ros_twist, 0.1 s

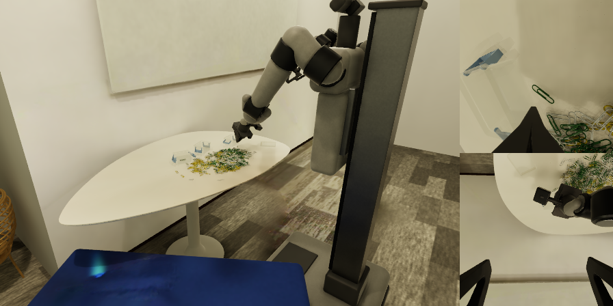R 275 -243 360, 57 1 -82, -3 100 -1, 90. L 514 -156 37, 47 -17 -86, -81 31 -50, 0. Camera -319 979 540, 57 -73 -38, -79 -62 0

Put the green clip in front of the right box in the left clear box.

right_twist: {linear: {x: 0.000, y: 0.000, z: 0.000}, angular: {x: 0.00, y: 0.00, z: 0.00}}
right_gripper: {position: 0.090}
left_twist: {linear: {x: 0.026, y: -0.020, z: -0.024}, angular: {x: -0.03, y: -0.02, z: -0.03}}
left_gripper: {position: 0.000}
